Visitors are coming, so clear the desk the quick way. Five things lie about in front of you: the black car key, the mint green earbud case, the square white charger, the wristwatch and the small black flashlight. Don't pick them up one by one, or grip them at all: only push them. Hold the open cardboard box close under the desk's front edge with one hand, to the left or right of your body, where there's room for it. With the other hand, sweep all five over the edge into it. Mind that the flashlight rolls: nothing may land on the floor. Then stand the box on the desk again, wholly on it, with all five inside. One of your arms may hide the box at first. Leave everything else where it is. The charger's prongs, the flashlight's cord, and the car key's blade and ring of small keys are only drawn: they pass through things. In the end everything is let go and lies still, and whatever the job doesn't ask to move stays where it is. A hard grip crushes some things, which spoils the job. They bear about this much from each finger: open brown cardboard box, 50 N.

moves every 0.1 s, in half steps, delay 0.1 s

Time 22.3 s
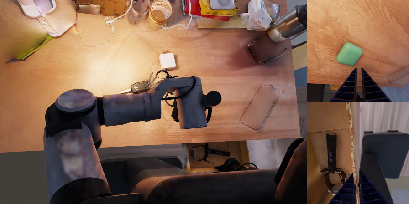C576 R621740213494599512503512401010e648620166 L577707275527596511574472561019e493638255

L450500547503480516507
L474502522501490508500
L491500513
hold
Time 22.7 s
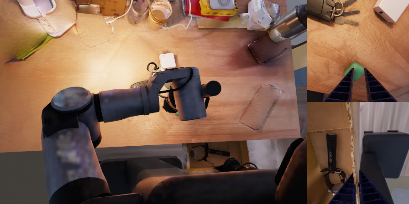C576 R621740214494599512503512401010e648620166 L570707281520597514570476567025e492638256

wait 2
L498522502
L498542502
L498546496
L500538496
